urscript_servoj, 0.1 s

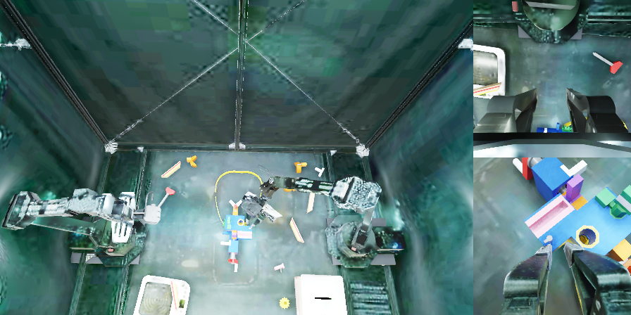R joints -30 17 25 58 57 -116, 60 -61 71, -57 42 -71, 63 77 -5, 10. L joints -2 -44 26 1 103 -4, 2 337 277, 1 -8 -100, 100 2 1, 33. Camera -226 20 1231, 44 -2 -90, 1 -100 2
servoj([-0.5229, 0.2886, 0.4411, 1.0113, 0.9946, -2.0241]) # right
rq_move(204) # right
servoj([-0.0400, -0.7656, 0.4566, 0.0096, 1.7918, -0.0611]) # left
rq_move(92) # left

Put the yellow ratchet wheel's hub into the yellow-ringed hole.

servoj([-0.4176, 0.2176, 0.3249, 0.8602, 1.1543, -1.7634]) # right
rq_move(99) # right
rq_move(89) # left
